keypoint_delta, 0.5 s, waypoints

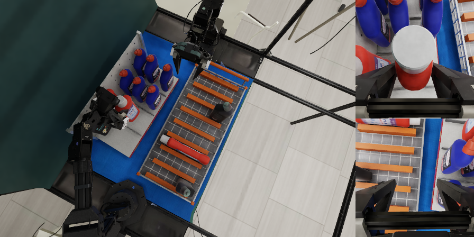R 35 715 336, -23 79 -56, -93 -1 37, 62. L -231 762 208, 36 77 52, 83 0 -56, 44. Camera 1029, 0 98 21, 100 0 0

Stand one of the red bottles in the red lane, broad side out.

R500500500504500499496500502 L490512503457497534529497482
